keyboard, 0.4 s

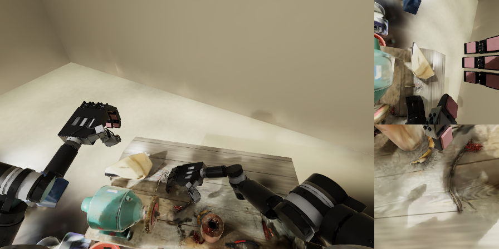R 28 913 395, -46 61 -65, -16 66 74, 117, tips -37 84 168, 69 209 226, 68 235 199, 68 255 168. L -297 544 493, 84 33 43, 51 -25 -82, 65, tips -26 -97 159, -18 -165 176, -26 -185 150, -24 -204 122. Base. Camera 984, 0 71 71, 100 0 0

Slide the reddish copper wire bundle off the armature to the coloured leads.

R> a1 r23 s3 middle -1 0 0 L> x1
